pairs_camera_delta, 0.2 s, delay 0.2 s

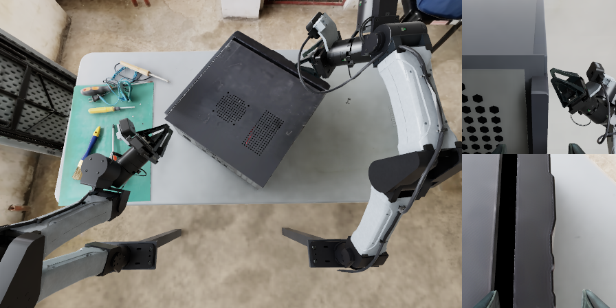R 206 -266 592, -59 -20 78, 58 -78 24, 41. L -181 -64 581, 69 -70 21, 0 -28 -96, 30. Camera 711, 0 -26 -97

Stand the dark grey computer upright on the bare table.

R: position x=-2 y=-5 z=+1 rotation rx=+0.9 ry=-0.1 rz=+0.2 grip=+1 | L: position x=+1 y=+0 z=-1 rotation rx=+0.3 ry=+0.1 rz=+0.1 grip=-1
